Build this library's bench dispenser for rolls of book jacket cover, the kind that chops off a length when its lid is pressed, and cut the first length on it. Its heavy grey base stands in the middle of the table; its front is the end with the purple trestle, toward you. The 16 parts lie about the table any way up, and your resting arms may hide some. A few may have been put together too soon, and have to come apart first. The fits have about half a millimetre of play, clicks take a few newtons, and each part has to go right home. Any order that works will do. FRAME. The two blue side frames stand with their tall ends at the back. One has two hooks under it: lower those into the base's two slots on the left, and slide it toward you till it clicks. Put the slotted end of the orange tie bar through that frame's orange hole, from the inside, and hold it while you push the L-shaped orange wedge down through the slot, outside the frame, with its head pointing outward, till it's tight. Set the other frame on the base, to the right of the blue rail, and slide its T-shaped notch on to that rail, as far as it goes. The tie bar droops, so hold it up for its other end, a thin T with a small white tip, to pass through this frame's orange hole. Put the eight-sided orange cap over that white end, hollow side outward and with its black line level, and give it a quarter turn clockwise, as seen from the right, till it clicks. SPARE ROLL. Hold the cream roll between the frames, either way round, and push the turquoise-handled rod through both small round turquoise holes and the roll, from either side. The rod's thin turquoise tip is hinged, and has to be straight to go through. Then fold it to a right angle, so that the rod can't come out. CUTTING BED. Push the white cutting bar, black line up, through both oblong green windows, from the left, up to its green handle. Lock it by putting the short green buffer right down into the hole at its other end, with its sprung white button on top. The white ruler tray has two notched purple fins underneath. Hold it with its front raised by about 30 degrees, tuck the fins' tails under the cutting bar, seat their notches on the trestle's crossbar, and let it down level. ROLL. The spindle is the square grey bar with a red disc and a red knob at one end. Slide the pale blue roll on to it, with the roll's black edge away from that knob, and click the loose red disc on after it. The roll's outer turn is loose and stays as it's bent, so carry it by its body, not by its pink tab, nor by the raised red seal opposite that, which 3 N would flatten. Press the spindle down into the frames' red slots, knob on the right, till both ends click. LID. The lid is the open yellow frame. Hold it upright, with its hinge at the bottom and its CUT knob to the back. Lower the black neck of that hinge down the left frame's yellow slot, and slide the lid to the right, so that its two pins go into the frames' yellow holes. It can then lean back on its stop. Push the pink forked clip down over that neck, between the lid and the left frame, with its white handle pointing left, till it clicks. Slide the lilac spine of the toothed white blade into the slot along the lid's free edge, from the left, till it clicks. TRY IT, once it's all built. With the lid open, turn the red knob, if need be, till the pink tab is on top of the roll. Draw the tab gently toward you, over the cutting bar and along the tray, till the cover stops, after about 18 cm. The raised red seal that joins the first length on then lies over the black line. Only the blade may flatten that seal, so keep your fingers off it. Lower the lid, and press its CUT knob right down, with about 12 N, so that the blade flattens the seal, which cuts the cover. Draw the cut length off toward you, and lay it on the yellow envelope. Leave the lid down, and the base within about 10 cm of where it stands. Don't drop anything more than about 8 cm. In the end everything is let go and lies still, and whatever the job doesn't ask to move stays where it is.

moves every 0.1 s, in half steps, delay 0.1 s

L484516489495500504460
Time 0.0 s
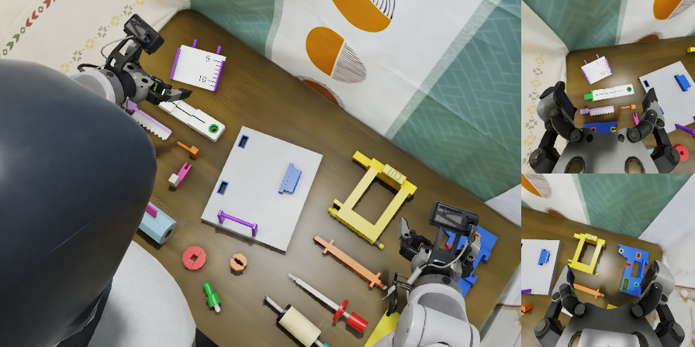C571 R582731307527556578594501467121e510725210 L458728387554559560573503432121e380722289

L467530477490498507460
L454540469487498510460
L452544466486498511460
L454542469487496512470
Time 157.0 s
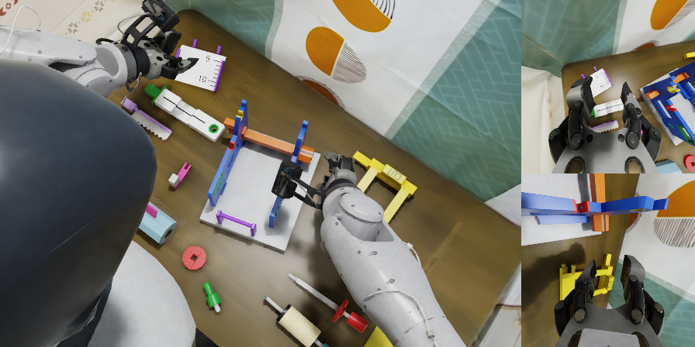C571 R539754345501569572527431567046e564675233 L466730398562557554566500425047e360653353

R472520503510498497500
R478516504507500500500
R482514506506500498500
R484514505505500496500
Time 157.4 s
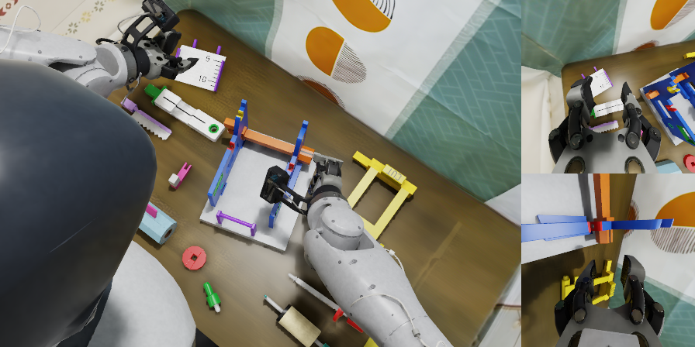C571 R534757346502564576526426562046e562679234 L466730398562557554566500425047e360653353

R488512504
R488510504504500499500
R489508506506500498500
R487512502504498499500
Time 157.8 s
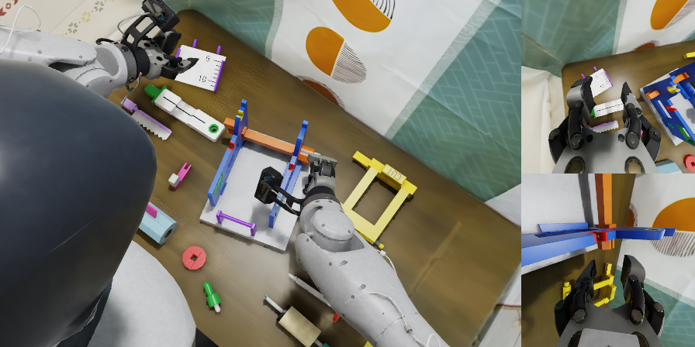C571 R532759347503562579524423559046e561681235 L466730398562557554566500425047e360653353

R490508503
R496504501
hold
hold
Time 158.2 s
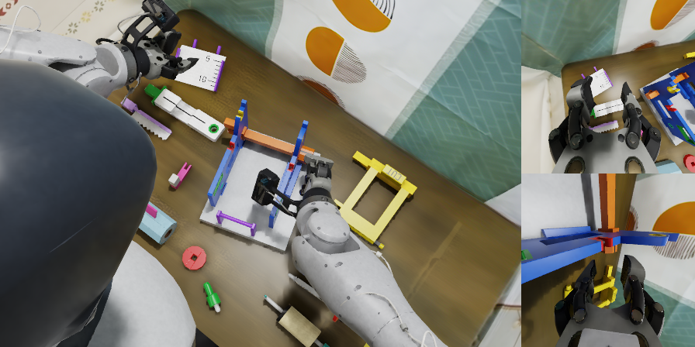C571 R531760348503561579524423559046e561682236 L466730398562557554566500425047e360653353

hold
R500510513499502498500
R501516524
R498514521497502500500
R499510516
R499510516
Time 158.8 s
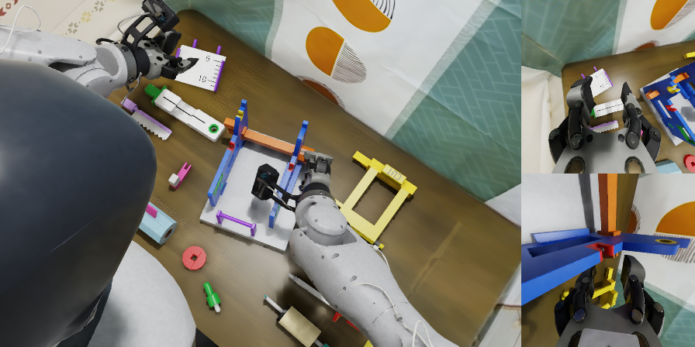C571 R532762351504562578524423559046e559683240 L466730398562557554566500425047e360653353

R501510514
R500508513
R500506513
R500506513
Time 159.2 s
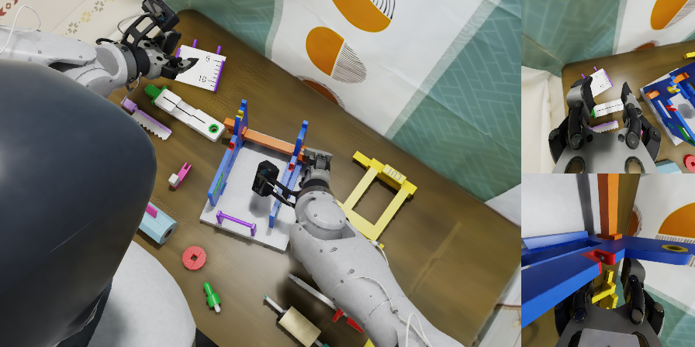C571 R532765354504562578524423560046e558685242 L466730398562557554566500425047e360653353

R500506513
R499504508
R498500504500500500460
R500498503500500500460
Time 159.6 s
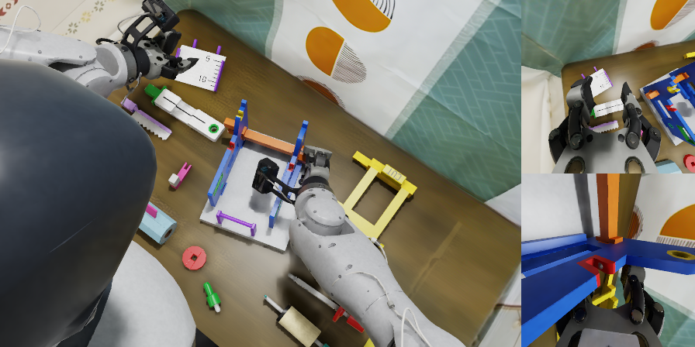C571 R532766355504562578524423560034e557685244 L466730398562557554566500425047e360653353

R500498503500500500467
R500498503500500500467
R500498503501500502467
hold
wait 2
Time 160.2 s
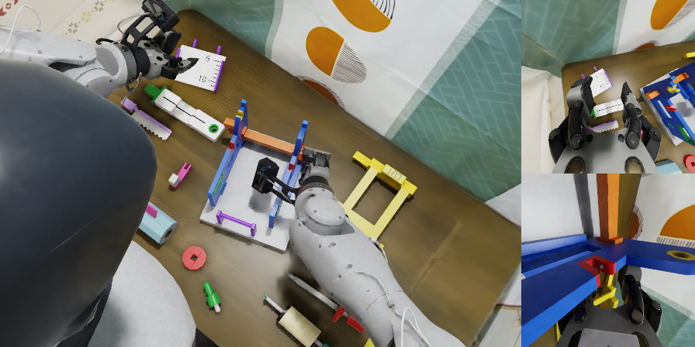C571 R532766355504562578524423560034e557685244 L466730398562557554566500425047e360653353

hold
R500500500
hold
R500500500488500504490
R500502500476500508490
R498500501474500509490
R498500501474500509490
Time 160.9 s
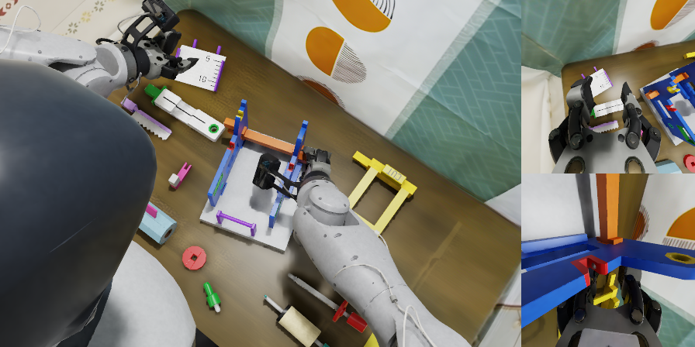C571 R532766355501572569528433569034e558683246 L466730398562557554566500425047e360653353

R501500502484500505490
R500500503
hold
hold
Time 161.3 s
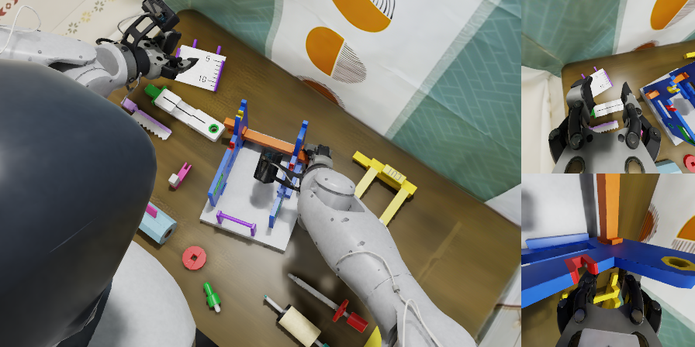C571 R531766355499577564529439574034e557682248 L466730398562557554566500425047e360653353

hold
R500500500500500500514
R500500500500500500513
R500500500501500502511
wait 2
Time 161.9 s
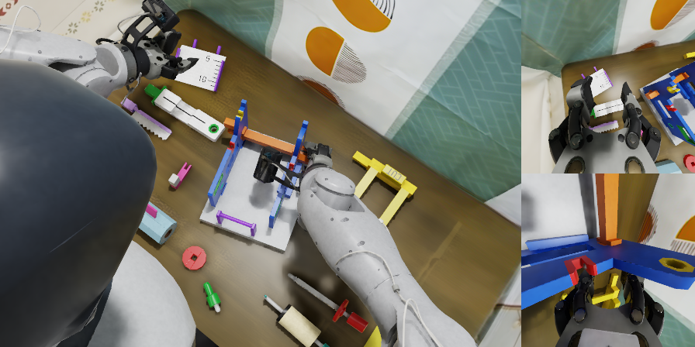C571 R531766355498577564529439574046e557682248 L466730398562557554566500425047e360653353

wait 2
R501496494
R500490493
R499470476
R498454461
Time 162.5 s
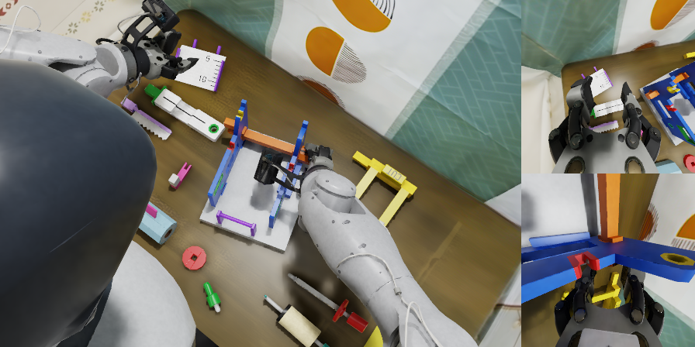C571 R531764352499577564529439574046e559680245 L466730398562557554566500425047e360653353

R497454447503500500500
R496462438504502499500
R496472438
R493482435504502502500
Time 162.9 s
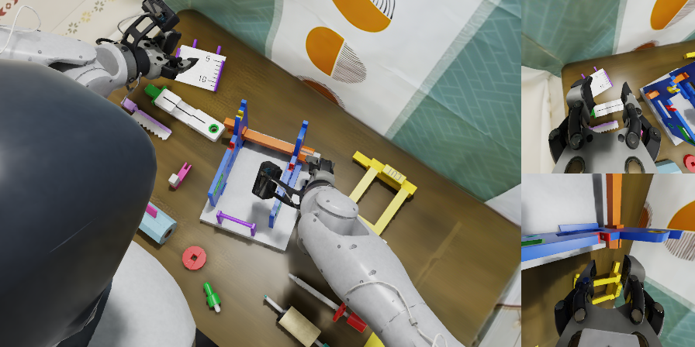C571 R530756341499576565530438572046e563677234 L466730398562557554566500425047e360653353

R492488430507504502500
R490496427e504502429
R491500449501502502500e500504450
R495498461504502502487
